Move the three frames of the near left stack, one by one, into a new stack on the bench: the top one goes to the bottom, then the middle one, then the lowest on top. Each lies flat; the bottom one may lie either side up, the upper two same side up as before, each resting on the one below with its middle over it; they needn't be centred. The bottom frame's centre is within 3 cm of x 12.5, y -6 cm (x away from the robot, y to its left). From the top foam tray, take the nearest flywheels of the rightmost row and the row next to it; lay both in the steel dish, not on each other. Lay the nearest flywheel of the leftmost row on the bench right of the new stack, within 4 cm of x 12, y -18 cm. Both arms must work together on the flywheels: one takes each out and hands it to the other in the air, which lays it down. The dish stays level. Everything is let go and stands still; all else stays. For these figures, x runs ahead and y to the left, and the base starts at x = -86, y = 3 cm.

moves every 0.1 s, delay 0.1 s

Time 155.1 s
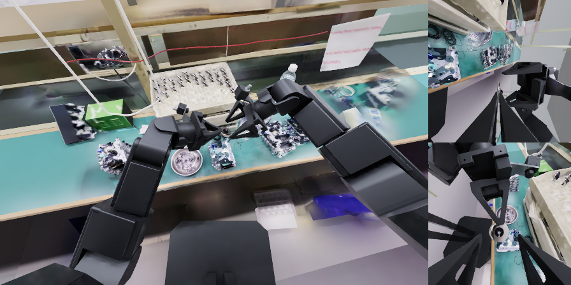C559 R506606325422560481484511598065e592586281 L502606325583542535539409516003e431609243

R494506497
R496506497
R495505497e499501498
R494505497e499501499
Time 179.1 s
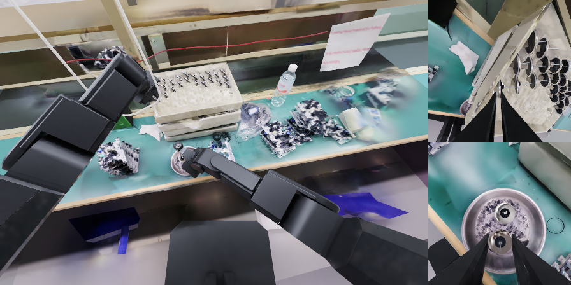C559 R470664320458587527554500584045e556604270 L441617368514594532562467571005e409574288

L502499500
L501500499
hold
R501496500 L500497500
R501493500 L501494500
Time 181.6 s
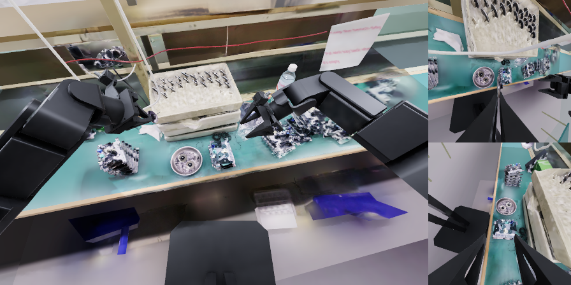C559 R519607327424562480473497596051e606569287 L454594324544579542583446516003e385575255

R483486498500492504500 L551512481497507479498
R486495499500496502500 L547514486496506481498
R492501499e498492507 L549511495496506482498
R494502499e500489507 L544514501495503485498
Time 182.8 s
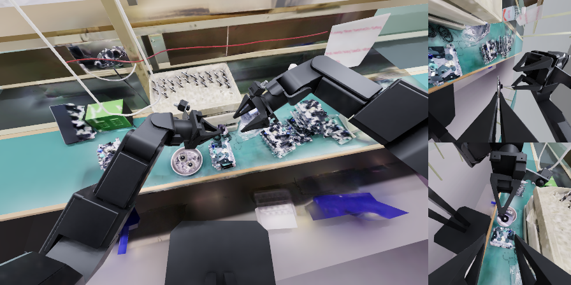C559 R514601327424559472463495593051e603562294 L501605323587543525542410509003e418603250

R498499500 L506499496
L505499496
L505499496
L505499496
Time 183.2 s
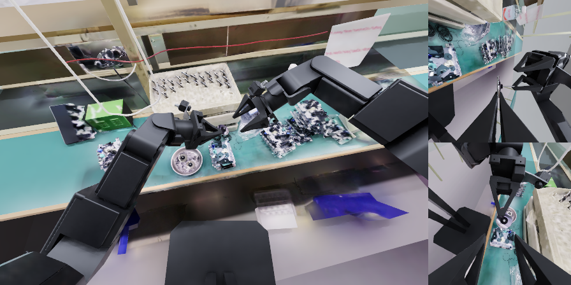C559 R513601327423558472463495593051e603561294 L502605323587543525542410509003e419604250

L504499496
L502500497
L501500498
hold
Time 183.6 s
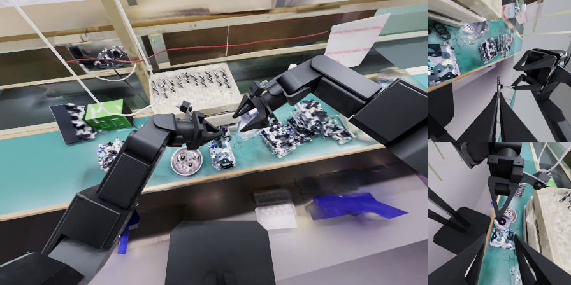C559 R513601327423558472463495593051e603561295 L503605322587543524542410509003e419604249

hold
hold
R496501499500500500515
R492503499500500500515
R485507497500500500509
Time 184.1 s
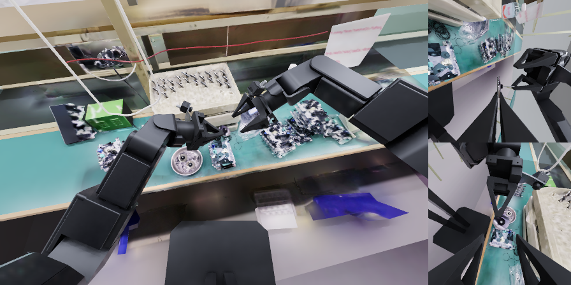C559 R513601327423558473463495593060e603561295 L503605322587542524541409509003e419604249

R482509496
R480508492e490502506
R483509491e491500506
R489511491
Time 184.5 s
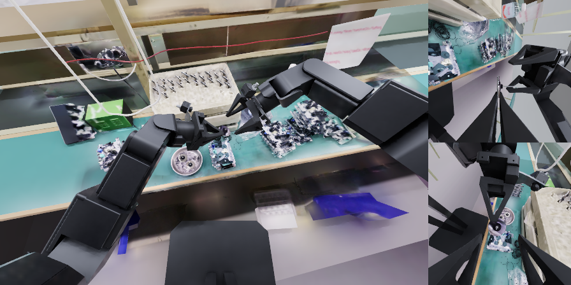C559 R509604327423559475465494593065e601562296 L503605322587542524541409509003e419604249

R489503496
R487502496
R488503495
R489505494
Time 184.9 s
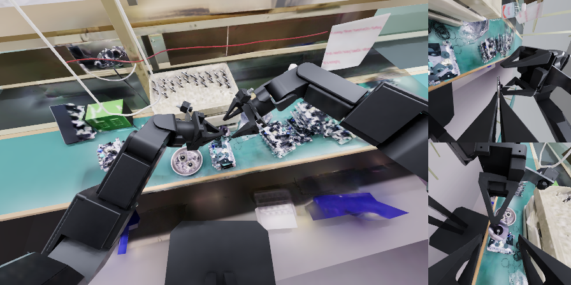C559 R506606326424559475464494593065e600562296 L503605322587542524541409509003e419604249

R489507493
R490505494
R492505493e496500503
R494505493e497500502
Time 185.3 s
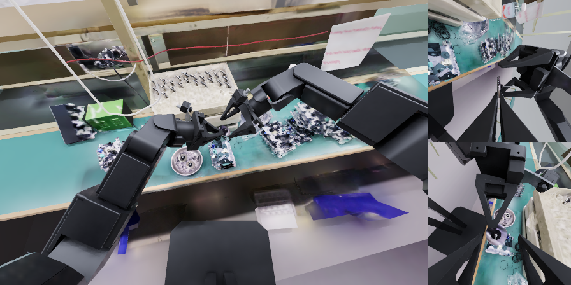C559 R504606326423559475464493593065e598563297 L503605322587542524541409509003e419604249

R498505494
R498499498
R498499499
R498499498
R498499499
R498500498
R498500499
R498500499
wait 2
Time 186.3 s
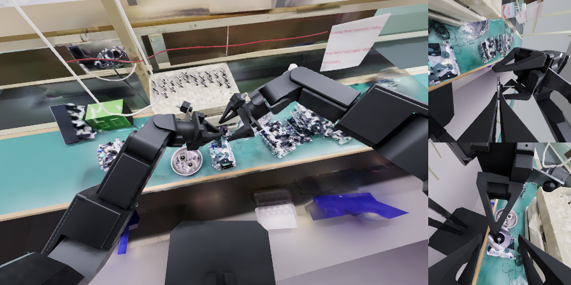C559 R503608325424559474464495593065e598563297 L503605322587542524541409509003e419604249

hold
hold
R500500500500500500463
R500499500500500500463
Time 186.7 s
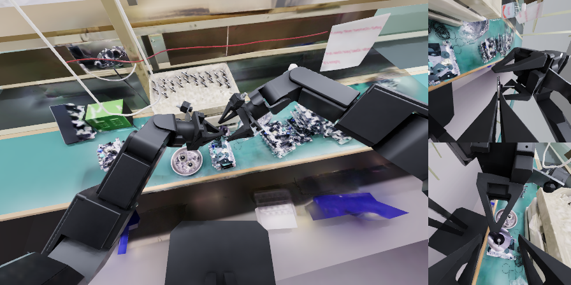C559 R503608324424559473463494593058e598563297 L503605322587542524541409509003e419604249

R500500500500500500476
R500499501500500500490
R500500501500500500490
R500500500500500500490
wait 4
L500499500500500500517
L500499500500500500517
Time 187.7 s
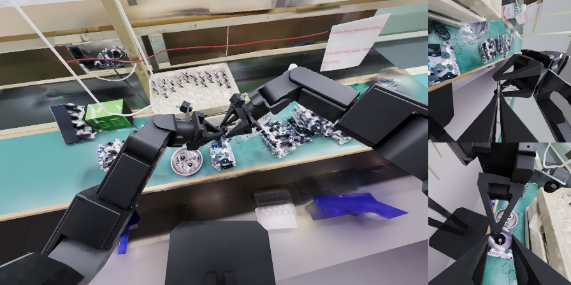C559 R503608324424559473463495593039e598563297 L503605322587542524541409509005e419604249

L500499500500500500514
hold
hold
hold
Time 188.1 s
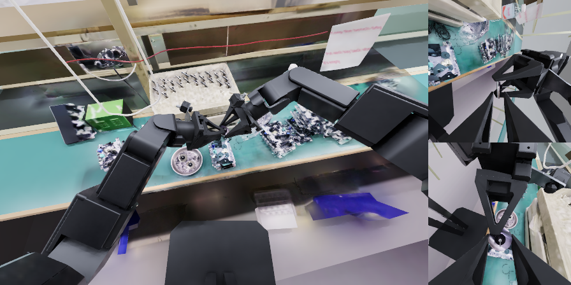C559 R503608324424559473463494593039e598563298 L503605322587542524541409509018e419604249

hold
L497498499
L494497499
R504502502499503499490 L485495498
R506505502499505498490 L478492496
R512512502498510496490 L468490494503496505500
R519520502497515494490 L462490493506494509500
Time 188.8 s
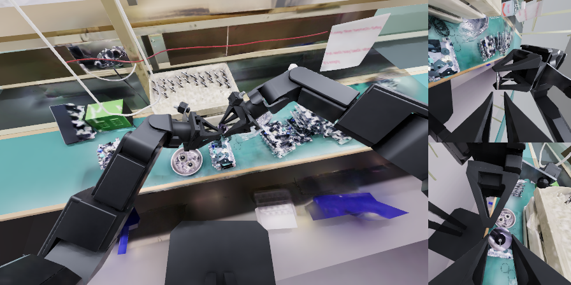C559 R503608327423560480471494595039e599563296 L498604320587543523541410511018e415603247

R526528499496518492490 L461490489508492513500
R526530497495519491490 L460491488509490516500
R525528496496518491490 L462490486511490516500
R524527497496518491490 L463490485511491516500
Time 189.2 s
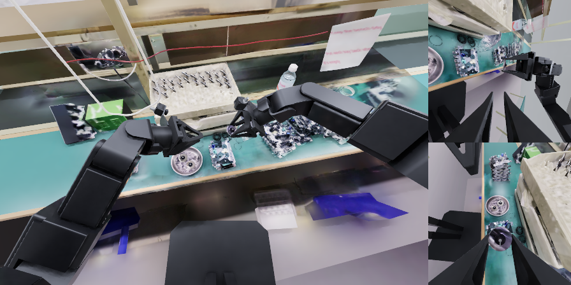C559 R511617331427568497495499600039e605566290 L485603316575555537555417510018e407599241

R524526497496519492490 L466492484509492515500
R523525498496519492490 L469491486508493514500
R524524499496519492490 L480493488506496510500
R523522502497520493490 L488494492504498506500e494495491
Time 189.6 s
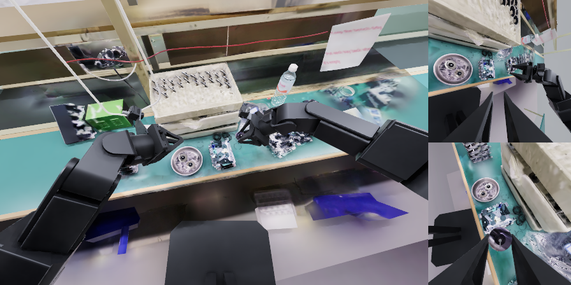C559 R520629332439578513523502597039e610570283 L472601312558563552569429510018e399595235

R523523501497520492490 L493496496502499503500e499499494
R524525500497519492490 L497497498
R520527500497515494490 L496496501
R517530502497513495490 L496496501
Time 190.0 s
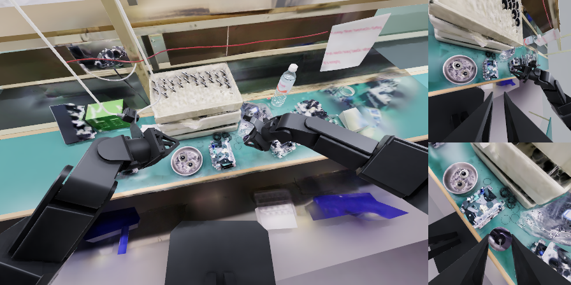C559 R528638335453584526549501587039e610574277 L470601310555565553572431510018e398594233

R513536503498508496490 L497496501
R508541503498504498490 L497496501
R503540501497502499490e485516499 L498497500
R504539499497501499490e485514499 L498498501
